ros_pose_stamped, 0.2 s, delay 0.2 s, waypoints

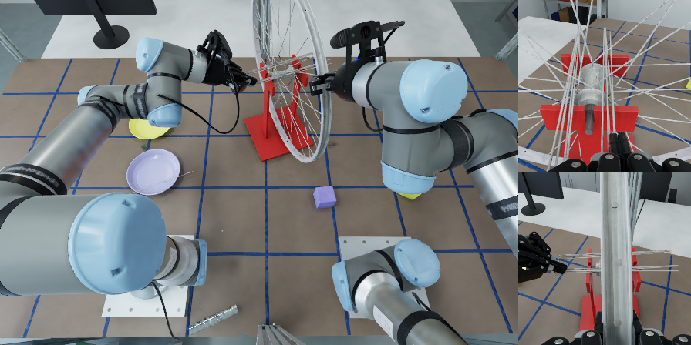R 358 -116 491, 72 26 -64, 35 -94 0, 24. L 493 49 354, 30 -77 -57, -93 -36 0, 4. Camera -114 24 942, 46 0 -89, 0 -100 0
right_pose: {position: {x: 0.3579, y: -0.1156, z: 0.4912}, orientation: {x: -0.892, y: -0.160, z: -0.416, w: 0.073}}
right_gripper: {position: 0.0243}
left_pose: {position: {x: 0.4926, y: 0.0489, z: 0.3541}, orientation: {x: 0.730, y: -0.500, z: 0.385, w: 0.263}}
left_gripper: {position: 0.0039}

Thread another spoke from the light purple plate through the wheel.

right_pose: {position: {x: 0.3580, y: -0.1146, z: 0.4920}, orientation: {x: -0.893, y: -0.161, z: -0.414, w: 0.073}}
right_gripper: {position: 0.0002}
left_pose: {position: {x: 0.4926, y: 0.0489, z: 0.3741}, orientation: {x: 0.730, y: -0.500, z: 0.385, w: 0.263}}
left_gripper: {position: 0.0132}
